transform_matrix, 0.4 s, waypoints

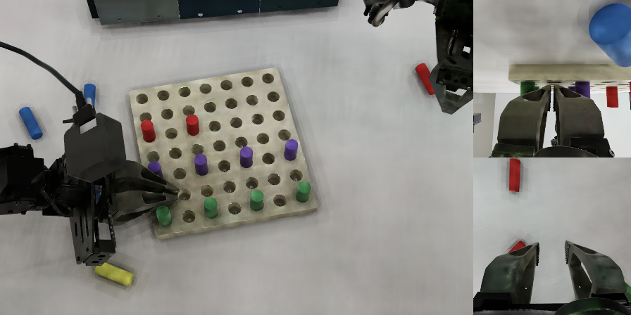R 370 -230 68, -24 -3 -97, -90 38 21, 31. L 264 83 28, 16 -81 -56, 98 19 0, 2. Camera -1 5 702, 42 0 -91, 0 -100 0
right matrix: -0.363 -0.901 -0.236 0.370 -0.924 0.381 -0.033 -0.230 0.120 0.206 -0.971 0.068; gripper: 0.031
left matrix: -0.109 0.981 0.158 0.264 0.547 0.192 -0.815 0.083 -0.830 -0.002 -0.558 0.028; gripper: 0.002

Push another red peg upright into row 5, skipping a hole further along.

right matrix: -0.421 -0.876 -0.235 0.375 -0.858 0.469 -0.210 -0.275 0.294 0.113 -0.949 0.059
left matrix: -0.130 0.980 0.152 0.262 0.565 0.199 -0.801 0.086 -0.815 -0.019 -0.579 0.020
